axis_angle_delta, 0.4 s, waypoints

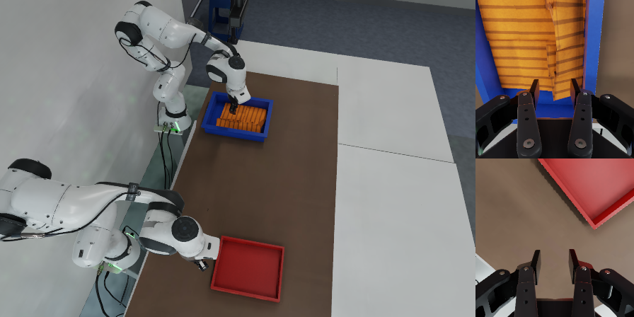R 383 -419 202, -3 0 -100, 77 -64 -2, 37. L 361 356 174, -6 15 -99, -5 -99 -14, 42. Camera 576 -625 1270, -11 53 -84, 98 21 1

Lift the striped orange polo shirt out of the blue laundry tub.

right position: -4.7 0.0 -3.6; rotation: 0.03 -0.13 0.99 13.6; gripper: 3.7
left position: -5.8 0.2 -3.8; rotation: 0.77 -0.63 0.10 4.5
